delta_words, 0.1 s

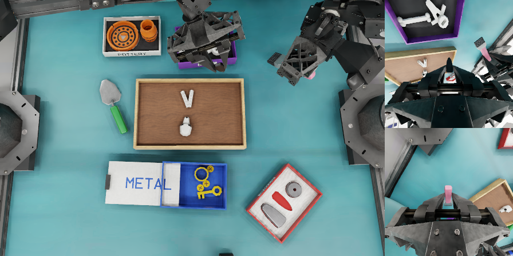R 246 574 253, 14 99 -8, -70 4 -71, 19. L 56 557 259, 40 87 -28, 91 -37 16, 19. Camera 673, 0 98 20, 100 0 0

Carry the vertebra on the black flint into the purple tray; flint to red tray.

R left 3 up 3 away 2 tipaway 1 tipleft 2 close 19 L left 1 down 1 near 26 tipaway 4 cw 9 tipright 4 close 19
